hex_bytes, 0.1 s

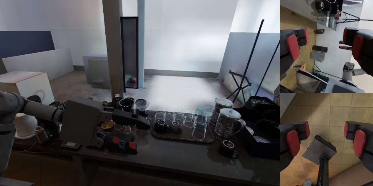R 662 392 150, 0 100 0, 59 0 -81, 106. L 1 382 405, 94 34 3, 34 -94 0, 106. Base. Head 0 24. Camera 718, 0 42 91, 100 0 0

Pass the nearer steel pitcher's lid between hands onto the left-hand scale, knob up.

8008008008008008000008008008008008008000008377DE811800800
